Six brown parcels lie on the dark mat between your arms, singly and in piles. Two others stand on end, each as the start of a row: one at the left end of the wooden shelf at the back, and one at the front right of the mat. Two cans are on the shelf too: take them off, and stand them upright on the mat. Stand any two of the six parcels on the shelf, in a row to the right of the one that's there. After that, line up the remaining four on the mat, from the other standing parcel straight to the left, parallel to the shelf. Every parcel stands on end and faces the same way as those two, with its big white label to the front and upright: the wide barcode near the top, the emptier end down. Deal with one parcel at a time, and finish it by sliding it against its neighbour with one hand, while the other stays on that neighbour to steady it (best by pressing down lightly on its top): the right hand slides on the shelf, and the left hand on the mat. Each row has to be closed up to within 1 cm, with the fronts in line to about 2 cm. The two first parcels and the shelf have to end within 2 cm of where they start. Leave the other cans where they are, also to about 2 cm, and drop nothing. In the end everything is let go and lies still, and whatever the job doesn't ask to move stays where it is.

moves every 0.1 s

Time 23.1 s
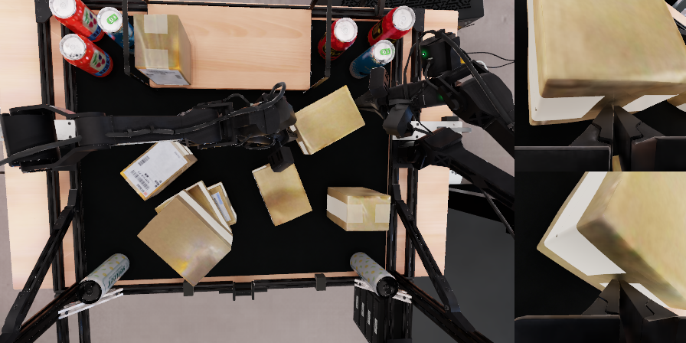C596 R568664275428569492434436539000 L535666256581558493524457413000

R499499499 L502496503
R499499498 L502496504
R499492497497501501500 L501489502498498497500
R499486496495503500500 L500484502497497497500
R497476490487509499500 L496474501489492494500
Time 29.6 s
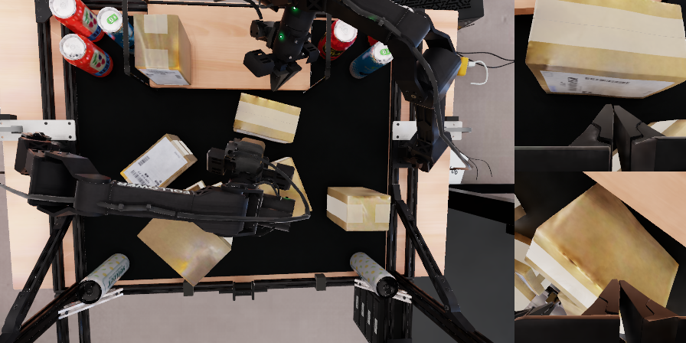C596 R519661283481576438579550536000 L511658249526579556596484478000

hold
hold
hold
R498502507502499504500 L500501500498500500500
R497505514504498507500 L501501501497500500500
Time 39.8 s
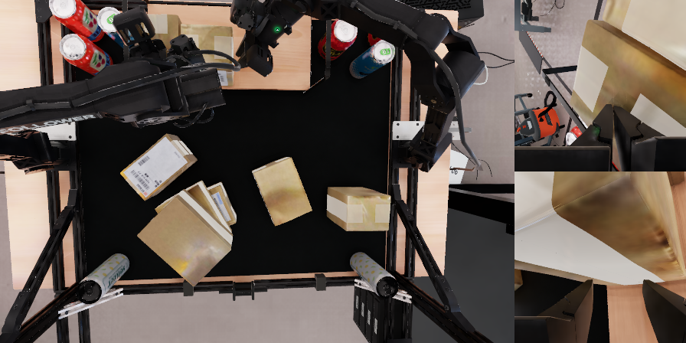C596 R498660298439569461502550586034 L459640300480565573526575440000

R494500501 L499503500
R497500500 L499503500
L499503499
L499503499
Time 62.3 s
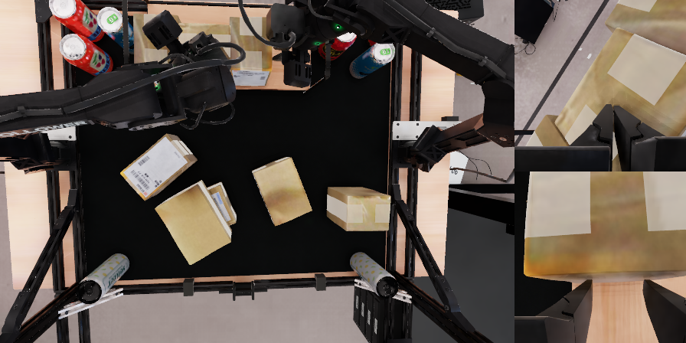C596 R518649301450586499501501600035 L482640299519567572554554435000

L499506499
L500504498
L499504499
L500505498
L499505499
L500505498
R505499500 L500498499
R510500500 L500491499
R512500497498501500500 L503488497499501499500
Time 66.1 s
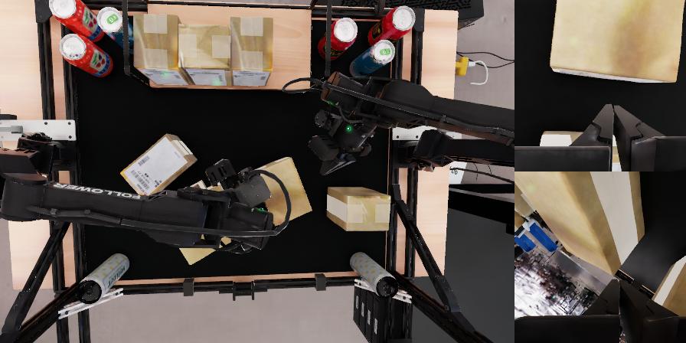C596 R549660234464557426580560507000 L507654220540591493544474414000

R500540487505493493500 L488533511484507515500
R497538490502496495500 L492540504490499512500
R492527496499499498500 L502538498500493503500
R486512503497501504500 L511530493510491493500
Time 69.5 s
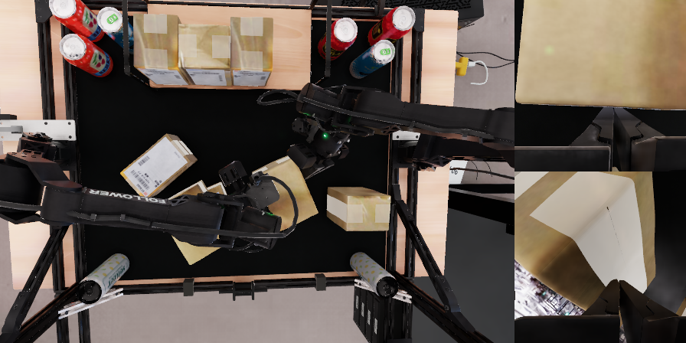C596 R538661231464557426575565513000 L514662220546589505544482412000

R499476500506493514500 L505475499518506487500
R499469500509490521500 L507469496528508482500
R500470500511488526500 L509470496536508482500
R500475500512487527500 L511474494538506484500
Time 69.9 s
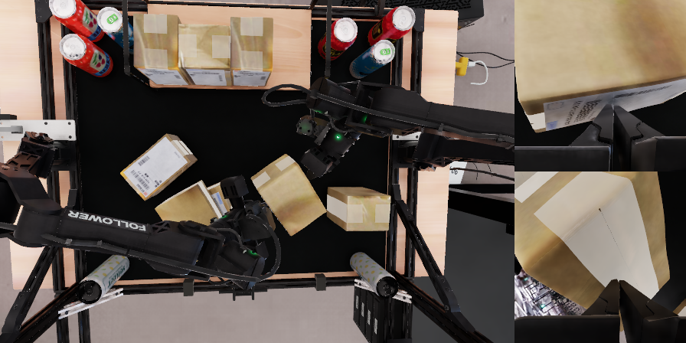C596 R538651231459555427551580531000 L516652217565570528529511405000

R501482499513486527500 L513480494541504489500
R501485498514485527500 L514485493542502493500
R502491496514484528500 L517489493542501499500
R503494494515483528500 L519491492542500504500
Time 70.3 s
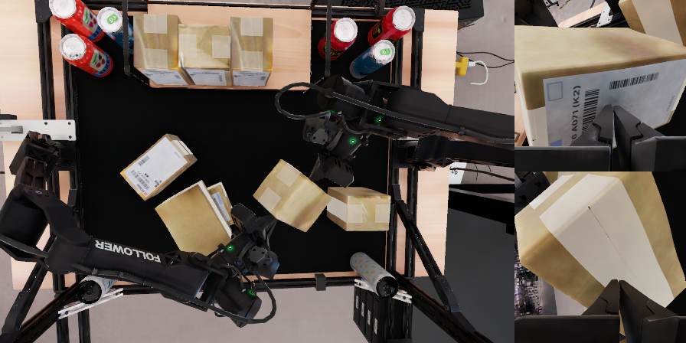C596 R539646231454552428510584554000 L523648211573541554523560423000

R502499494517482529500 L520495491540502511500
R502502493518481529500 L521498492539503516500
R501509493520479530500 L522504493535507521500
R501512493521477530500 L522509494531509524500
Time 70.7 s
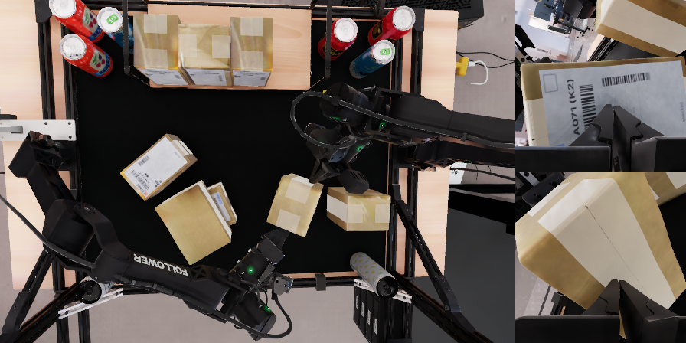C596 R539648229452551428462561569000 L531650205572528563496593463000

R500519492521477529500 L520516496526513526500
R499525492521477528500 L519521498523515526500
R498529493514483519500 L513526501516512519500
R499529496508489512500 L508527503509508511500
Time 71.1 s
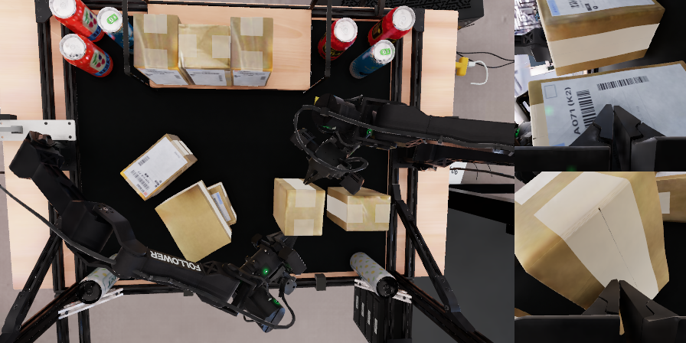C596 R538658228455553429428526565000 L537660202575535555462592492000

R500523497503495505500 L504522506504502504500
R501517497 L502516507502499502500
R501511497 L501511507
R501510497 L501509507
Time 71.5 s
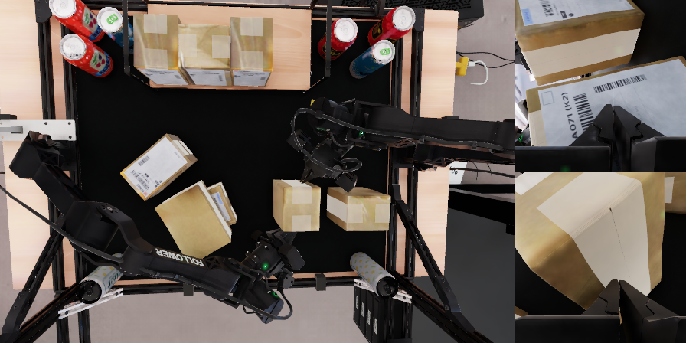C596 R538665228454553429426522564000 L537665202576536554460592494000

R501505497 L501506507
R502503497 L501504508
R502501497 L501503508
R503502497 L501502508
R502502497 L501503508
R503502496 L501503508
R503501497 L501503508
R502501498 L501503508
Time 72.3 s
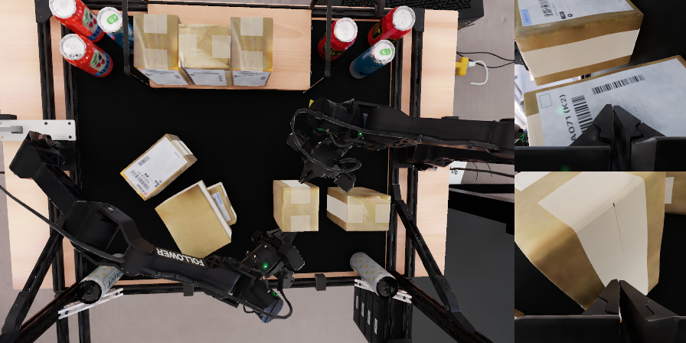C596 R538665228454553428426521563000 L537665202576536554461592494000

R502502497 L500503507
R502501497 L501502508
R502501497 L501503508
R502501501 L500503501
R501502506 L499503493
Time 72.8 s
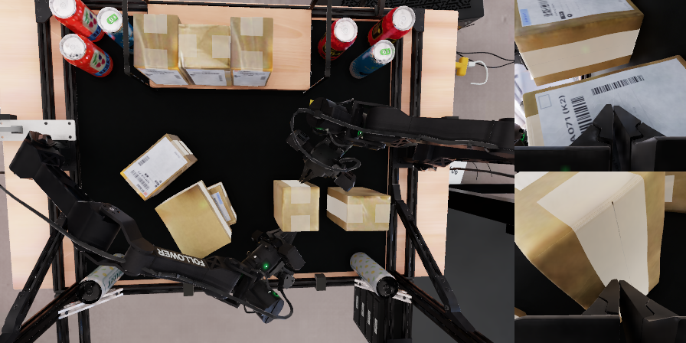C596 R538665228455553428426523563000 L537666202575536556461592494000

R501500509500501498500 L497501489498500500500
R501499510501502497500 L496500486495501500500
R504495515503507492500 L491493481479503501500
R508492518505511488500 L486486479465504502500
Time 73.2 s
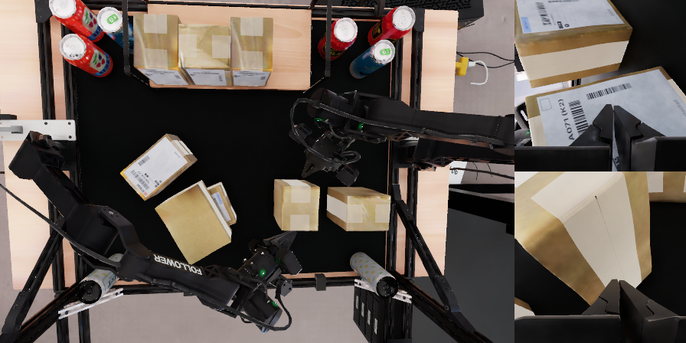C596 R540664233456558432431527567000 L535665196575546548459589478000

R512488516506512487500 L481485485456499505500
R514487512505511487500 L479484491454495506500
R516485506503508489500 L477484497454490508514
R517484501502506490500 L476485499454487509507
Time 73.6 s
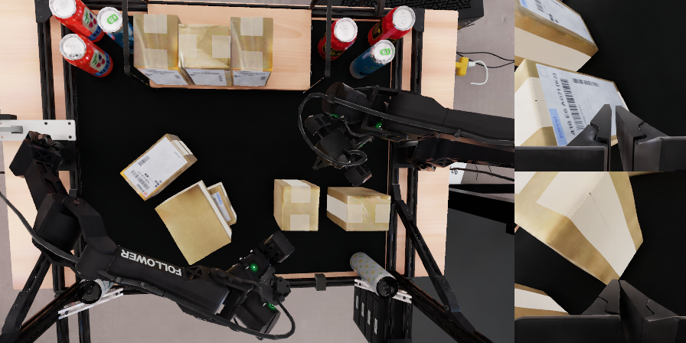C596 R546659237458570442446532577000 L526658192567572517460554426005

R517482494501503492500 L476485503457484511512
R518481490499502493500 L477487506458481513506
R517479485497500494500 L479492512460478514519
R517477481496498495500 L482495518462475515514
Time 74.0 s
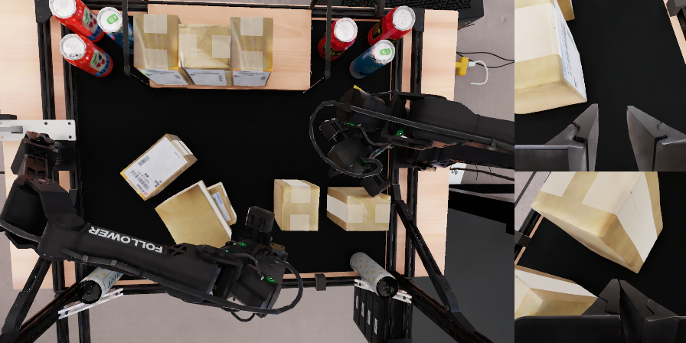C596 R553651232464573441450539578000 L517653196553584489484498401023

R519475475494496496500 L488506527466473514516
R521475471492495496500 L492513531469472513509
R525483469491494493500 L499521532477479508505
R528490470491494490500 L503525531484485504500
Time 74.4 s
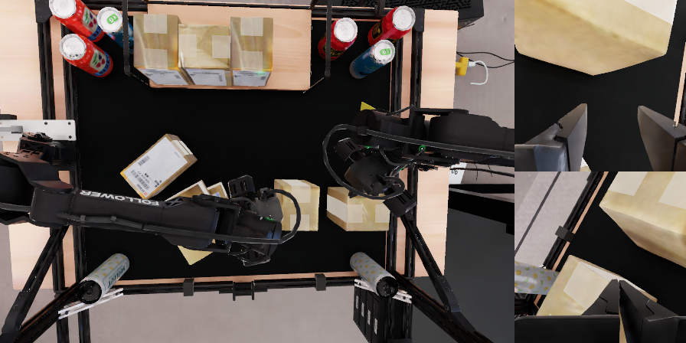C596 R562643221475568432449550569000 L515659208547585475521462410035

R531500474493494487500 L510527525495497495500
R532507477494494485500 L513528519503505489500
R527510483496495487500 L515522511509510485500
R521511489498497489500 L514518506511512485500
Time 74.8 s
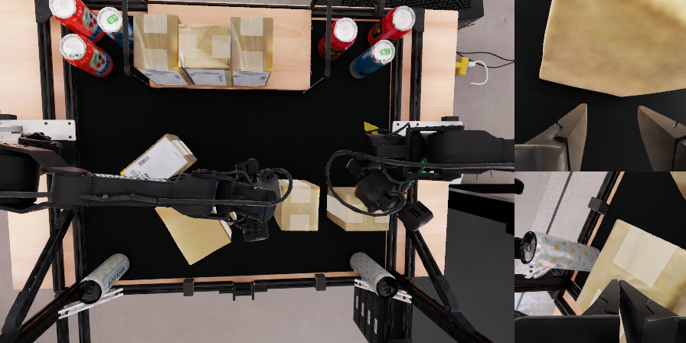C596 R573645213492567426454564562000 L519669215557578474509463408035

R512513495499498493500 L509510502507508491500
R505515498 L504504501503504496500
R501514500
R501512500
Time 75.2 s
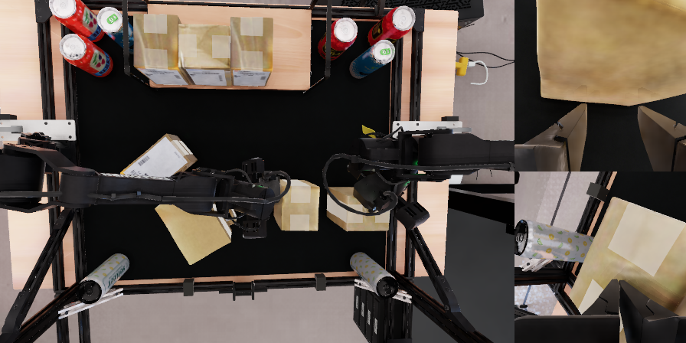C596 R575650212496566425456566561000 L521670215561575474501467406035

R501506500
R501504501
R501503501
R501503501
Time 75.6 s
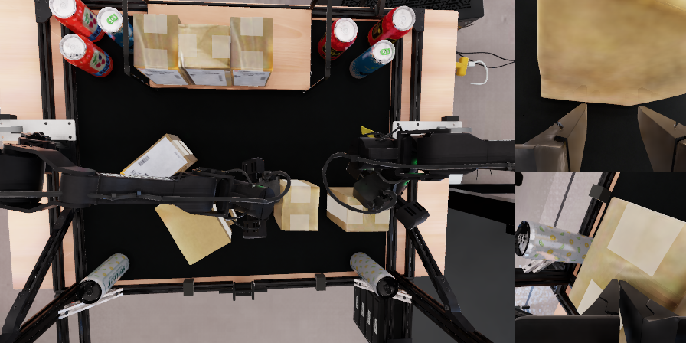C596 R575650212495565424456567560000 L521671215561575474501467406035

R501502501
R501502501
R501503500
R501503500
R501503501
R501503501
R501503501
R501503501
R501503501
R501501501 L504500500
R501500501 L508500500
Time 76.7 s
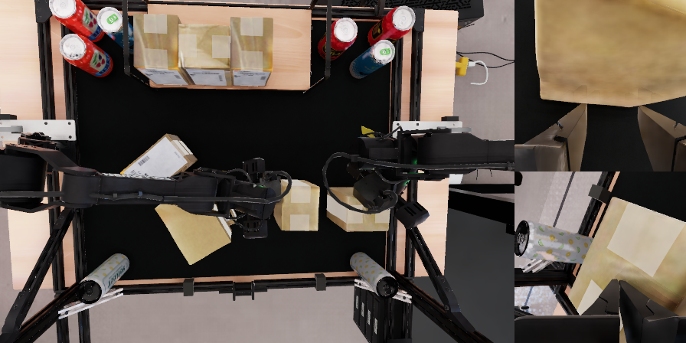C596 R575650212495565424456567560000 L522671215561575474501467406035

L510499500
L511499500
L514499499
L518499499
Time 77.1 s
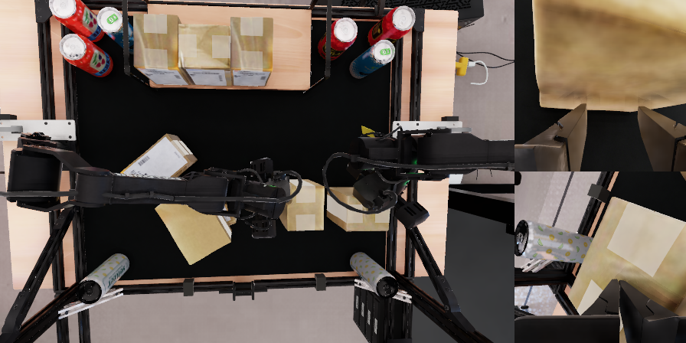C596 R575650212495565424456566560000 L527671215560575474501467406035

L521498498
L523498498
L522499498
L521499499
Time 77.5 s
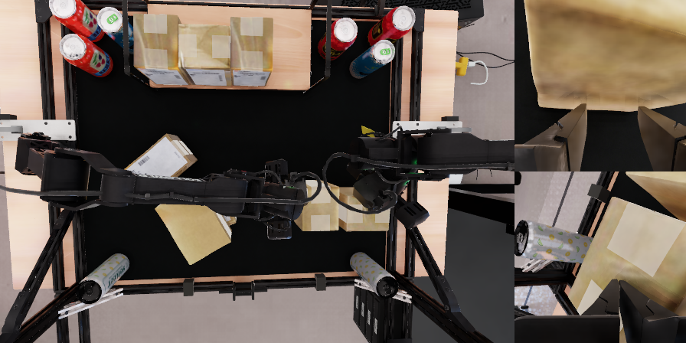C596 R575650212495565424456566560000 L536671215560576474502467406035

L517498499
L512500500
L508500499
L506500500
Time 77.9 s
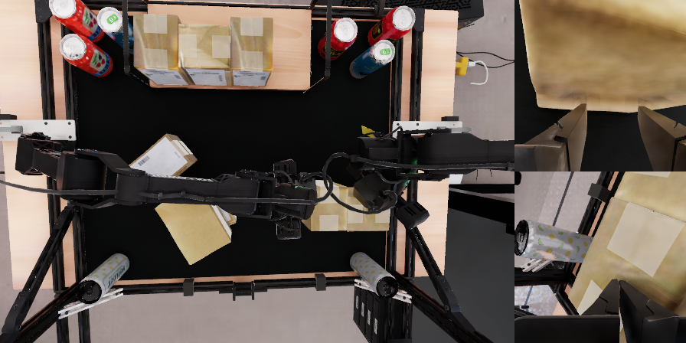C596 R576650212496565424456567560000 L540671214560576474502467406035

L503499499
hold
hold
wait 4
R499494500 L495501501
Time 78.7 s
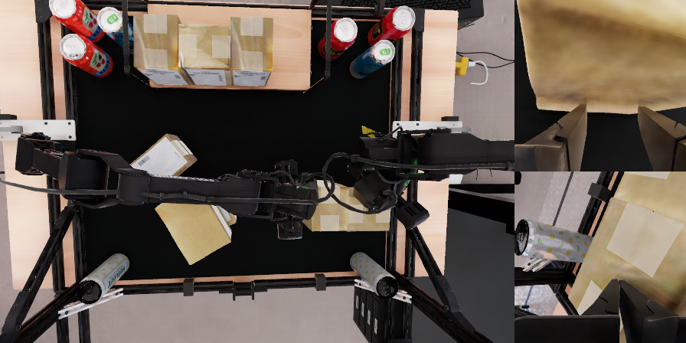C596 R576650212496566425456566560000 L540671214560576474501467406035

R499488499 L490501501
R496485499501501501500 L487497499501499500500
R492486500501502502500 L487492498
R478486501503505503500 L480479494503495499500
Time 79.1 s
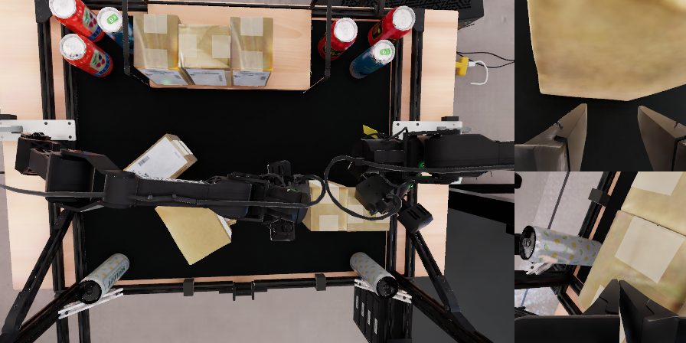C596 R574646212495567426456565562000 L536670214560576476502468405035

R467486503505508505500 L473468492504492498500
R457487504507512505500 L464458491504490496500
R452488505508514505500 L457454490504489495500
R449491506508516504500 L452455489501488494495
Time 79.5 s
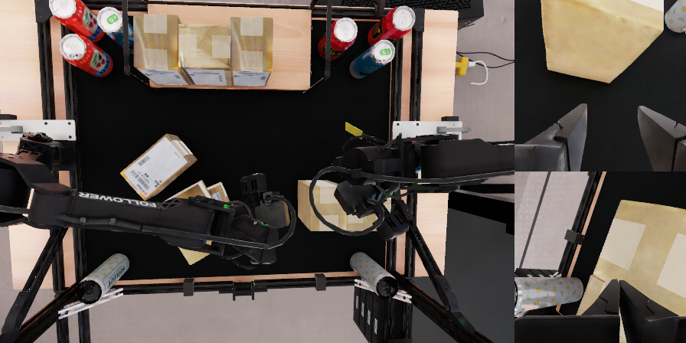C596 R556642214478574437464554576000 L521652210567573490514474404034

R450494506508518503500 L450457488498487493495
R449496507507520503500 L446466489493485494482
R448497507506522503500 L443470488489485494485
R447497508504524504500 L438480487482484494482
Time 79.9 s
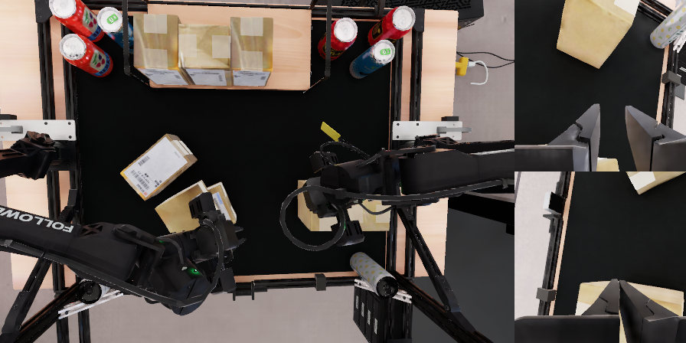C596 R535641216459579454486544589000 L500637204575566497530463412014

R447496507503524505500 L437486487477484494489
R447496507502525506500 L436495487471484495489
R446496507501527507500 L436500488468484496500
R449495506499527508500 L440507490465486498500
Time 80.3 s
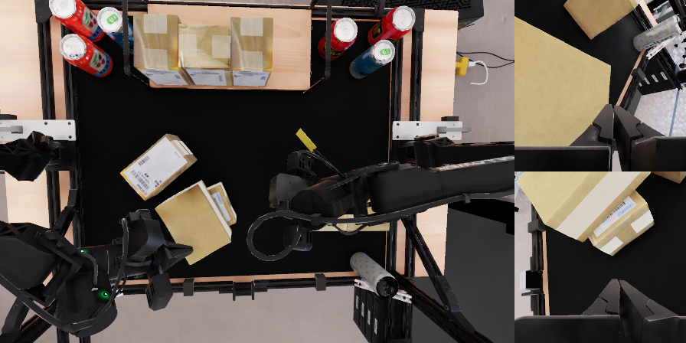C596 R517641219442577473511540591000 L477635198581558493542435437000

R452494506497526510500 L444510492464488499500
R462496505497521509500 L455510494469491500500
R470496505497517507500 L464509496473493501500
R480497503497511505500 L477506498482496501500
